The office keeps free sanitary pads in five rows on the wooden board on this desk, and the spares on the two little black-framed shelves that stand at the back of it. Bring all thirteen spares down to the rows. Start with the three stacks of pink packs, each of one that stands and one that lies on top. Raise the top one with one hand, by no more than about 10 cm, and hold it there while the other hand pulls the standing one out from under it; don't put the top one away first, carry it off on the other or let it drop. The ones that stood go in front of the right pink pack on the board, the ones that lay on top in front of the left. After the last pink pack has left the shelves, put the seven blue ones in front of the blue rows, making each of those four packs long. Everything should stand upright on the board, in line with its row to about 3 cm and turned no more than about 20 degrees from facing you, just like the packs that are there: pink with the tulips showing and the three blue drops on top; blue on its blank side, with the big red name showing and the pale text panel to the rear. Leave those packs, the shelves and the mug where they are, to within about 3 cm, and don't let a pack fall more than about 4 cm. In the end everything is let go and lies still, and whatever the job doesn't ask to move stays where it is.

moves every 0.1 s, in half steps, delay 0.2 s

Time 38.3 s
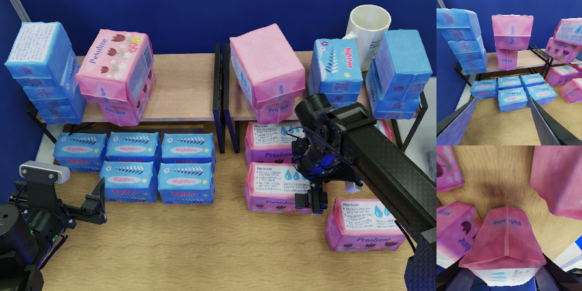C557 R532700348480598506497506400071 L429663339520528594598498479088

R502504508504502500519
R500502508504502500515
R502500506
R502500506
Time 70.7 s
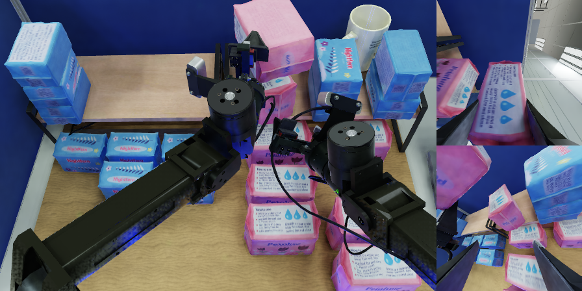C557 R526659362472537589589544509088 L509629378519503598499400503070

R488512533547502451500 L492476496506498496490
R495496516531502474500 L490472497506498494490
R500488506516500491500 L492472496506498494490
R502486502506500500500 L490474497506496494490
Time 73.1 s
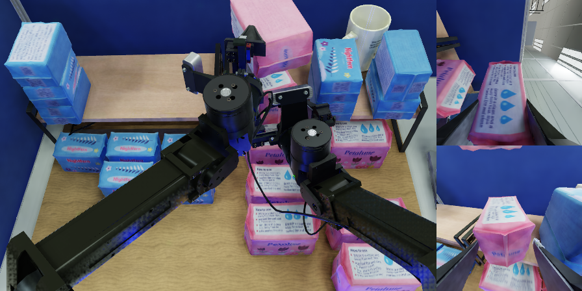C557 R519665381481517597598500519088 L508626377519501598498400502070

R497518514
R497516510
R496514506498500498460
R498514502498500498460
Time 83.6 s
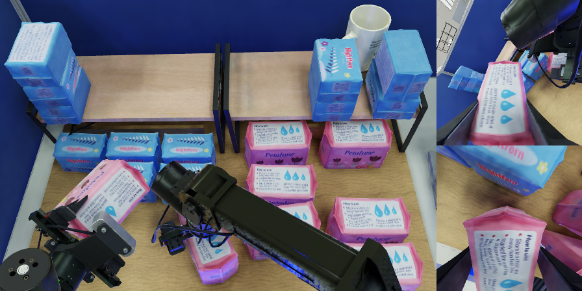C557 R481702326494598519593498537088 L444659319521531593555575462070

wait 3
R500500500500500500460
R500500500500500500460
R500500500500500500460
R500500500500500500460
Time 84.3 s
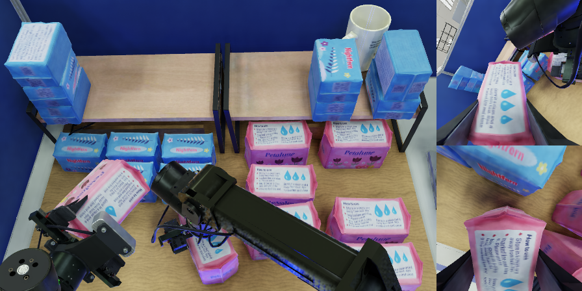C557 R481702326495598520593498537073 L444659319521531593555575462070

R502500500500500500460
R502500500500500500460
R500500500
R502472500
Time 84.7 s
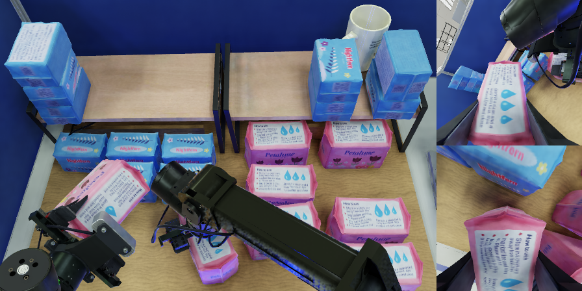C557 R481702326495598520593498537069 L444659319521531593555575462070

R502442498
R513412489498490504490
R527400476494482506490
R553390473492470508490
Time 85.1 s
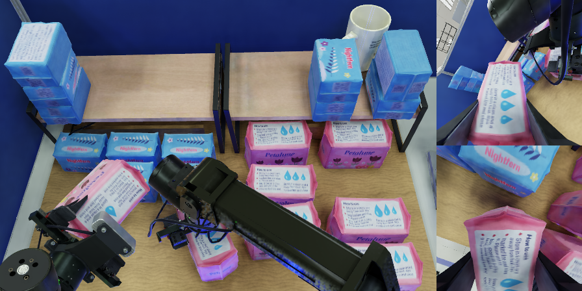C557 R481695326494598520593498538069 L444659319521531593555575462070

R569382476495460512490
R593404507500450508490
R608432530502444502490
R617466553508442498490
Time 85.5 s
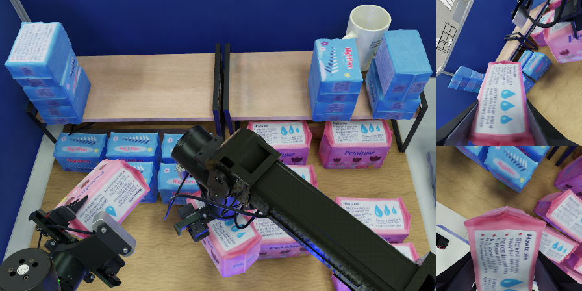C557 R489677322487598515586504551069 L444659319521531593555575462070

R618482561512440495490
R616492565516442497490
R614502566516442499490
R614504564516442499490
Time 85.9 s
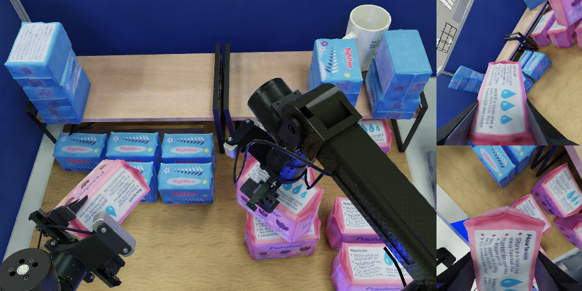C557 R515669334484598514563500578069 L444659319521531593555575462070

R616504561516442499490
R619506549510442497490
R619508541504442496490
R599520522498450496490
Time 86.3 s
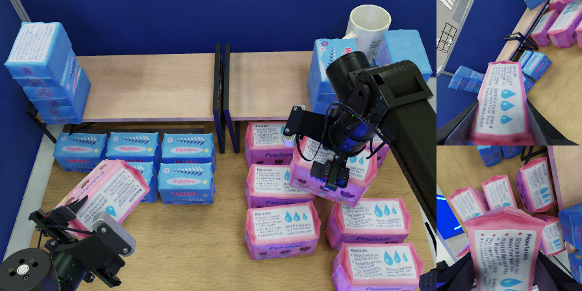C557 R537670344482597516539492592069 L444659319521531593555575462070

R575530510496458498490
R530552502498474502490
R502568500500486506490
R488576505504494506490
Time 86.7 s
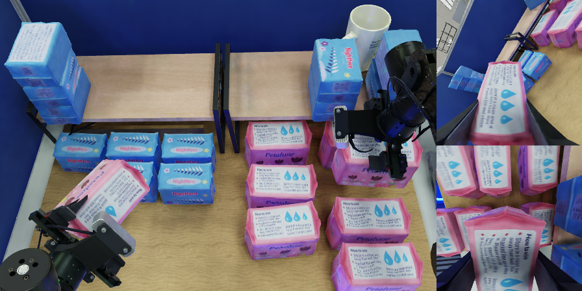C557 R560677350482598509509492599069 L444659319521531593555575462070

R489572511508498508490
R491558513508498506490
R491544513506498506490
R490528509506498506490
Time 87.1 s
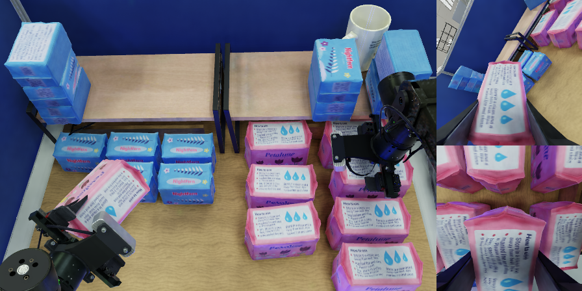C557 R561692348482598506506495600069 L444659319521531593555575462070

R492524504504498506490
R492512504502498506490
R490504505502498506490
R490500503502498506521
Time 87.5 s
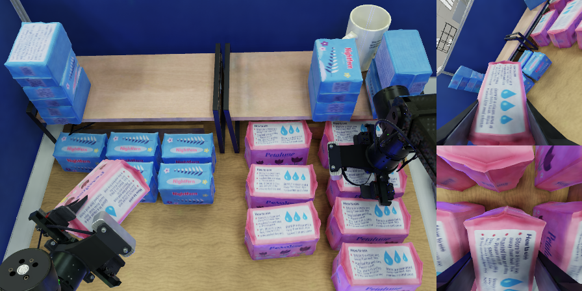C557 R561701349481598508506493600069 L444659319521531593555575462070

R492500500502500506521
R492498500500500506516
R492496496
R492496496
